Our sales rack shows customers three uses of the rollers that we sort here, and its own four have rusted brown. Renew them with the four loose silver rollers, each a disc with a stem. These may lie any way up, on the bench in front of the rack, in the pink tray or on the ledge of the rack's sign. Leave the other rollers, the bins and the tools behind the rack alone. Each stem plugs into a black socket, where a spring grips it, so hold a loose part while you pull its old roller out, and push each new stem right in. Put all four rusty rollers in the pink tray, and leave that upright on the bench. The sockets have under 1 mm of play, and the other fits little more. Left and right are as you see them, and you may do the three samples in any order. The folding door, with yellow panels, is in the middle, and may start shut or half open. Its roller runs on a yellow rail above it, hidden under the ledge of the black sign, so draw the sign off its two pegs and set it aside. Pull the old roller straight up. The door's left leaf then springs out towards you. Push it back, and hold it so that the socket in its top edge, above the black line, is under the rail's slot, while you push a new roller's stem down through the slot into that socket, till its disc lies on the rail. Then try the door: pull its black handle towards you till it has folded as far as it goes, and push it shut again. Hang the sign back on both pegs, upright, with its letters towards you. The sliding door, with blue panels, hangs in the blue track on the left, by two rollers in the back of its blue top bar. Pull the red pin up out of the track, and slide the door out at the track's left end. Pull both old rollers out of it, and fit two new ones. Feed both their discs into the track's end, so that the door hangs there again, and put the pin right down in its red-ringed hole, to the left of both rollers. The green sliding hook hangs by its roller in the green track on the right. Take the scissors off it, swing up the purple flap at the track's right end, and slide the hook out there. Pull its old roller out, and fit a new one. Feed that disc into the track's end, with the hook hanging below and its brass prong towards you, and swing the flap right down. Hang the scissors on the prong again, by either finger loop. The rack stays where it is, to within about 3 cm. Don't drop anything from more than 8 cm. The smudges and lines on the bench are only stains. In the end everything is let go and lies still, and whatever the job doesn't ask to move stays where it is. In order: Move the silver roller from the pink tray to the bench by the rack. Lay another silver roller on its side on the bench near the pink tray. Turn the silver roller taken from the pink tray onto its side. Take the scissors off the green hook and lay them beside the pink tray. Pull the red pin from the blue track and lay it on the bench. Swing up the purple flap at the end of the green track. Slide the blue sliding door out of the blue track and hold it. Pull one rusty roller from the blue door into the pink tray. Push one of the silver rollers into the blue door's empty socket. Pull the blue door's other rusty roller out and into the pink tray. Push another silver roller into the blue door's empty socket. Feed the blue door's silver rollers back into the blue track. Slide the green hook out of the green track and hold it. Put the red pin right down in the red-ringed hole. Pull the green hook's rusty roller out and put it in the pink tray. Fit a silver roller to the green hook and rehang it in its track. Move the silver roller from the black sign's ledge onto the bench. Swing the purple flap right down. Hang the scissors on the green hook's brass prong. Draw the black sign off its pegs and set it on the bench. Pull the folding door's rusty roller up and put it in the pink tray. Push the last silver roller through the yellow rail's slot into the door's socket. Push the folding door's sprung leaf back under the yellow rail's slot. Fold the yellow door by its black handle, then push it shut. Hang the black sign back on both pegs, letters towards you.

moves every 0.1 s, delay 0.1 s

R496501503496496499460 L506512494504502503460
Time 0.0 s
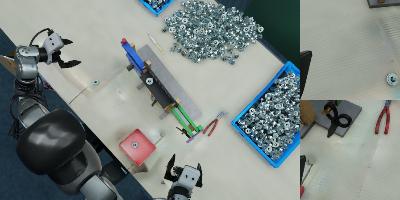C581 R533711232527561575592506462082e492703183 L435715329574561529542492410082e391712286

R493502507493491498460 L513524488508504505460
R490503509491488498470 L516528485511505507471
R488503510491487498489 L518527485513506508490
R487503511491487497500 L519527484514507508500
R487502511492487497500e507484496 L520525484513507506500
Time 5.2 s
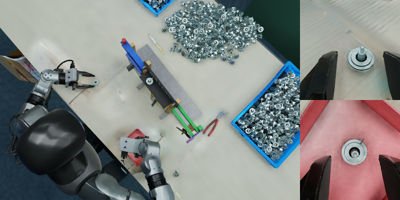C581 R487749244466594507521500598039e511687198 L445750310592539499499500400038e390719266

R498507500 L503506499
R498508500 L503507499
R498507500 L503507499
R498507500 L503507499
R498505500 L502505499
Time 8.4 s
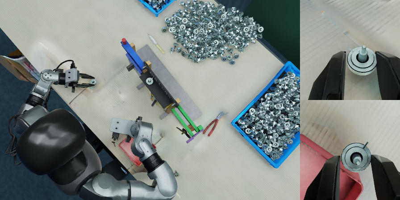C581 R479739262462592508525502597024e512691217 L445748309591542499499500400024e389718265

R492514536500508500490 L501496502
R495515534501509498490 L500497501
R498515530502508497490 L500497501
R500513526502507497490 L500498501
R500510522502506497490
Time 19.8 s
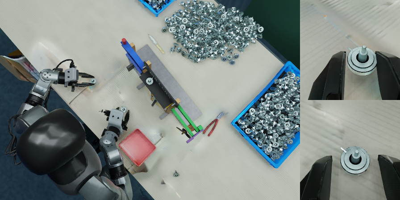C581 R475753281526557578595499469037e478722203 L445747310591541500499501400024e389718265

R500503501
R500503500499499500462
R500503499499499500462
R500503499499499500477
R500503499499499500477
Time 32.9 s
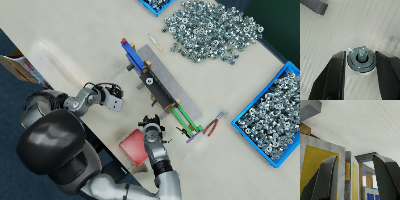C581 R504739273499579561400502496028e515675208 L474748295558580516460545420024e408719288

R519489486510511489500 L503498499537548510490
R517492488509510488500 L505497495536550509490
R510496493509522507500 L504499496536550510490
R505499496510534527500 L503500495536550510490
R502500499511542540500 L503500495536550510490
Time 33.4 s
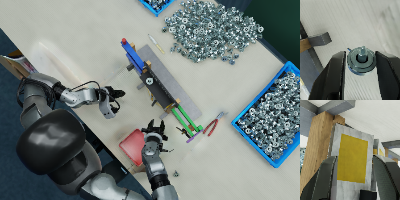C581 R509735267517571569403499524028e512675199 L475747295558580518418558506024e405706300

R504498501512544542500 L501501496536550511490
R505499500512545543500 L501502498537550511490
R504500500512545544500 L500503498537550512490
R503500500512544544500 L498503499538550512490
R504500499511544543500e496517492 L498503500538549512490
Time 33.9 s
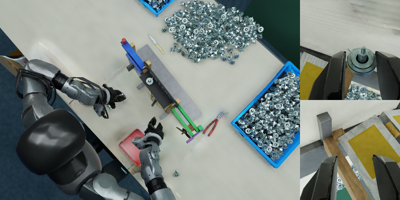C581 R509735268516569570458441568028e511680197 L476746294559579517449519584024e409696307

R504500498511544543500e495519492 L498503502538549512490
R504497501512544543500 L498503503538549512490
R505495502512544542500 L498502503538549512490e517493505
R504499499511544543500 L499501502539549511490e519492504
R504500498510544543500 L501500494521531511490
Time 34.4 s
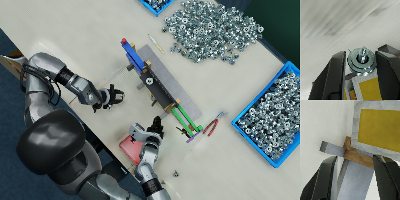C581 R509735268517569571550432554028e508689195 L475747293558580517523464590024e417691310

R505499498510544542500 L503500485504512511490
R505498498510543542500 L497502477490500513490
R505498497510543542500 L495499478487497512490
R506499496509543542500e466551516 L492497480486498510490
R507501494508543542500e460551529 L490496478484500509490
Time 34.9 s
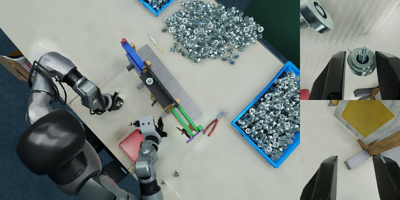C581 R509734270518566572598482492028e499705195 L472748283544590504538477589024e424690311

R512503487508531521500 L488495479484501508490
R515504481506520500500 L488494479484502508490
R517501484506513485500 L494499486490501504490
R513495493509511482500 L500504494496501501490
R510496493509509482500 L504507500
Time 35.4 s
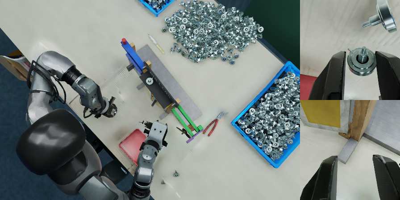C581 R515735264539559571590493457028e486715194 L466748275533593485541500591024e423690311

R509496494509509482500 L506507503
R508496493509509481500 L505505504
R508497492509509482500 L505504503
R507497490510509482500 L506502503
R506496489511508482500 L506501503
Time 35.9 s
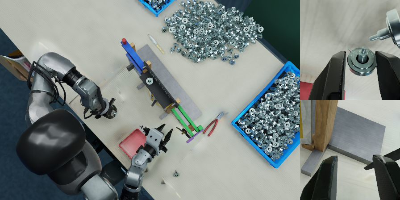C581 R521733260562538569578477442028e478714186 L466751275533593485541500591024e423691310

R505495487511508483500 L505500503
R504494487510507485500 L505500503
R502496490507505490500 L505499503
R500497491505504493500 L505499503501499498515
R498498491504503496500 L505499503501499498515
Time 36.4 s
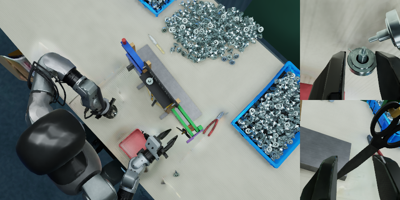C581 R526730255577511563563470429028e472714183 L466751275533593485541500591026e423692310

R498499492504503497500 L504499503501499499511
R498500493503502497500 L505499504
R498501493502502497500 L504499503
R498501493502502498500 L505499503
R498501493502502498500 L504498502
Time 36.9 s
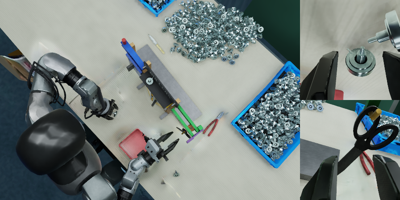C581 R527728252579503561559470425028e470714183 L467752275533593485541500591037e423692310

R498501493502501499500 L504498502
R497502495 L504498502
R496503497 L504498502
R495504499 L504498502
R495505499 L504498502
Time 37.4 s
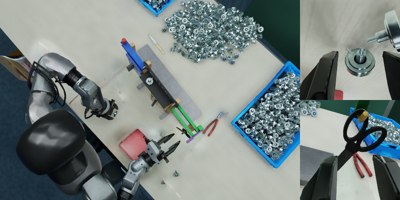C581 R528727251581499559556471423028e470714183 L467752275533593486541500591037e423692310

R495505499 L504498502
R495505499 L504498502
R495505499 L503499502
R495505499 L502499501
R495504499
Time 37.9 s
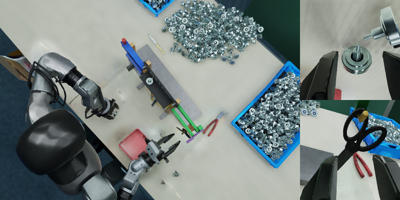C581 R528727251581499559556471423028e470714183 L467751276534593486541499591037e423692310

R495504499
R495503500
R495503500
R495503500
R495503500
R496503500
R496503500
R497502500
R497502500
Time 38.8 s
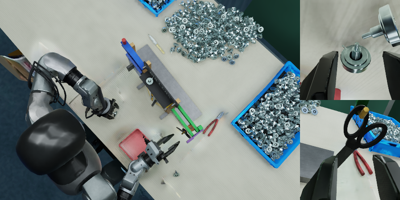C581 R527728250581500559557471423028e470714183 L468751276534593486541498591037e423691310

R497502500
R497502500
R497502500
R497502500
R497502501
R498501501
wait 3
R500502501505500504500 L498486501
R502503503511500508500 L495471502
R503504502511500508500 L494473500
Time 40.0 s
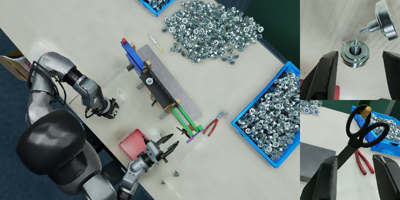C581 R526728251580500560558474423028e469714183 L468748277535593487540498592037e423690311

R505503502512501509500 L494487497
R506503503514501510500 L496497497
R506504504517501512500
R507504504518500513500
R507504503518500513500
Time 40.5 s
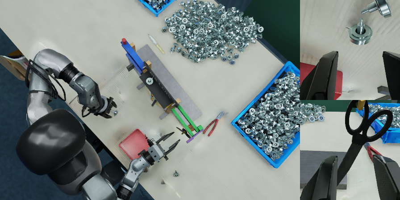C581 R528730252581500559559500419028e468716186 L467743276534593486541499591037e422686311

R507504503518501513500
R507504503518501513500
R507504503518501513500
R512503507511501508500
R518501511505500504500
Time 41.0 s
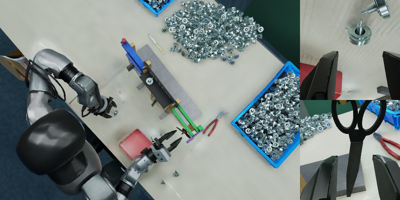C581 R530732254581500559556531423028e468718190 L466743276534593486541499591037e422686311

R514501508
R506503503
R502502500500501501472
R501500501501500500472
R502500500501500500486
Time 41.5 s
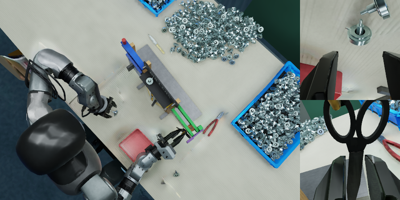C581 R534732257581500559555534424013e471720193 L466743276534593486541499591037e422686311

R502500500501500501490
R502500501500501501490
R501500501500501501490
R501497500
R501494500
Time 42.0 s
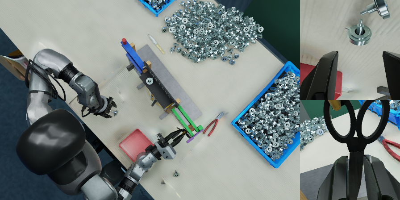C581 R534732256581500558555534424011e471720193 L466743276534593486541499591037e421686311

R501492500 L506499509497494496500
R501491500 L512498518493487493500
R501492500 L516497527492483490500
R501494499 L518495530492483488500
R501496499 L514494535492485486500
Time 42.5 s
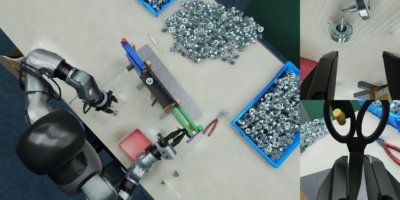C581 R534730257581500559555534424011e471719192 L468743282542589484526505596037e415685311

R502497499 L512493538492486484500
R502497500 L509494527484474492500
R502498500 L508496512475463501500
R501498500 L505497502467454507500
R501498500 L503499500465452509500
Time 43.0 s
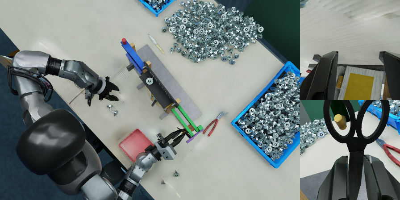C581 R534729256581501558555534424011e471719191 L471742293556581484481532593037e405684309

R501498500 L502498500465451510500
L502498502465450510500
L501499503465450510500e491510495
L501499501465451510500e491511495
L503497502466451509500
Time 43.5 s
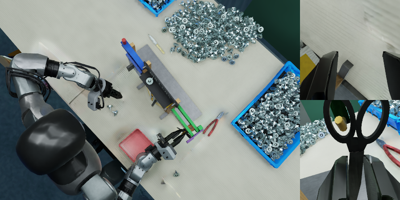C581 R534729256581500558555535424011e471719191 L471743293555582482423558528037e403687308

L505495502467452509500
L501499501466451510500
L500500501465451511500
L499500501465451511500
L499500501465452511500
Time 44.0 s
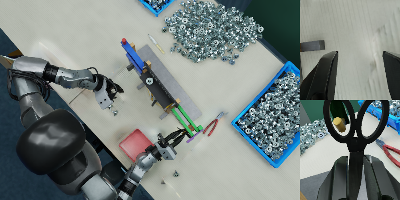C581 R534729256581500558555535424011e471719191 L472741294557580482428538441037e402692306

L497501500465452512500e504525494
L497501500465452512500e506532491
L497500503466452512500
L496499505467452512500
L494495517475468503500
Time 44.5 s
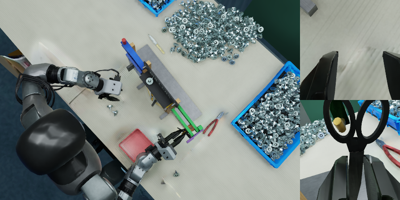C581 R534729256581500558555535424011e471719191 L473742293559579482490485402037e404702303

L493491530485483493500
L496491537496492489500
L500486538500495485500
L498482538501498484500
L496481537502498485500
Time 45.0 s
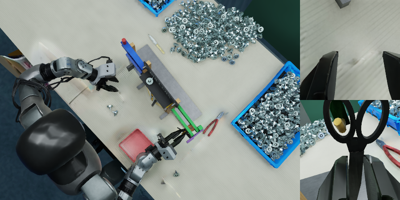C581 R534729256581500558555535424011e471719191 L470738305572567479501468405037e399703300

L498477536504500484500
L498474535505501484500
L497475533506501485500
L498473530507501486500
L499470529508501486500
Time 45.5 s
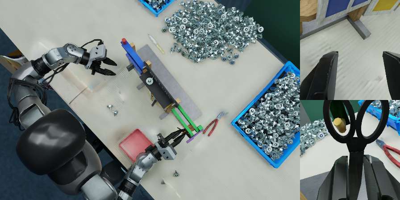C581 R534729256581500558555535424011e471719191 L470728317584550480493472404037e395700300

L500471527508501487500
L502469526509501487500
L503469524510501488500
L503470522509501489500
L501481515506500493500
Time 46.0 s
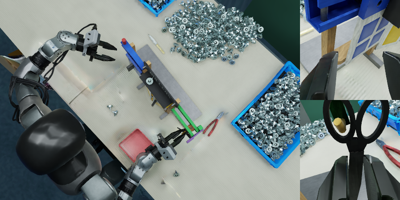C581 R534729256581500558555535424011e471719191 L472713328593531482485487402037e398699302

L501485512505499495500
L502486510505499495500
L503485510505500495500
L502487509505500496500
L502491508504500497500
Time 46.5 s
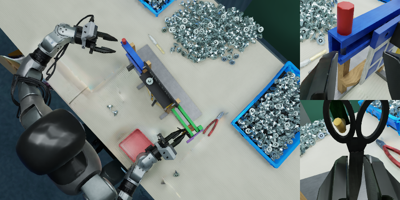C581 R534729256581500558555535424011e471719191 L473706332595525483484494401037e400698303

L501494506503500498500
L501496505
L501497504502499499500
L501496504
L501495505502499499500
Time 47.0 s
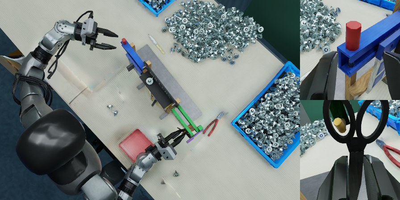C581 R534729256581500558555535424011e471719191 L474703333596522483484498401037e402698304

L500496505502500499500e505503501
L499499504
L499500503
L499500503
L499501502
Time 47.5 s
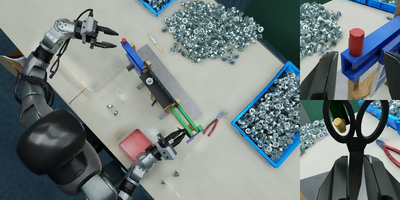C581 R534729256581500558555535424011e471719191 L475701334596520483483499401037e403699305

L499501502
L499501502
L499501502
hold
hold
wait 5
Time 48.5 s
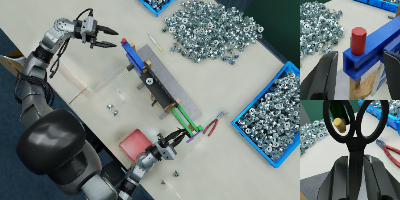C581 R534729256581500558555535424011e471719191 L475701335596521484483500401037e404699305

R499499499 L507501499501499500500
R497497497 L515503498
R495496495 L520504497
R493496494 L521506496501500500500
R491497494 L513506498
R489498494 L506505499
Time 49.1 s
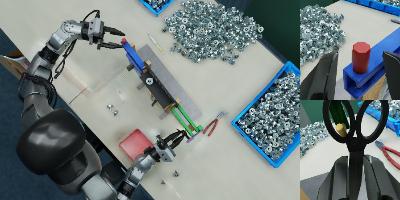C581 R532727254582500558554535424011e469718189 L482702334597520485484501401037e407700305

R487499493 L501502500501500501463
R486499492 L501500500501500500463
R484499490 L501500499501501500478
R482498490 L501500499500500500488
R485499492493496501490 L501500499500500500488
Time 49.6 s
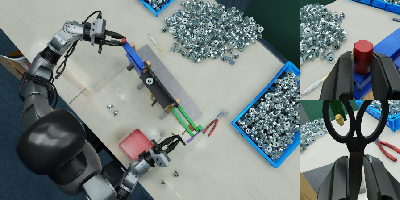C581 R527727250582501557553535423011e466715184 L482703334597520485485501401013e407701305

R489500494486493503490 L501500499500501500488
R492503495481492505490
R495506493480494507490
R496508493480494507490
R496509492479494508490
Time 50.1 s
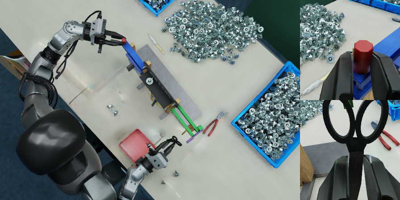C581 R523727248574521564562517423011e470707177 L482703334597520485484501401013e408701305

R497510491479495508490
R497511490479494509490
R498513488479494509490
R498512488480494509490
R498513487480494510490
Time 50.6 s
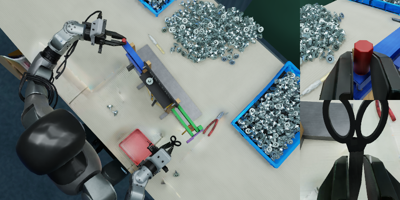C581 R522731244564547561568502427011e479700173 L482703334597520485484501401014e408700305

R498513487480494510490
R498513485481494510490
R498514483481494510490
R498514481481494511490
R498514480481494511490
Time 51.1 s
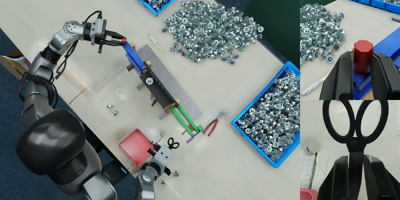C581 R520737239547574549578492438011e491690174 L482703334597520485484501401014e408700305

R496513479481494511490
R496513478481493511490
R493513476482492512490
R491513474482492513490
R490512473482492512490
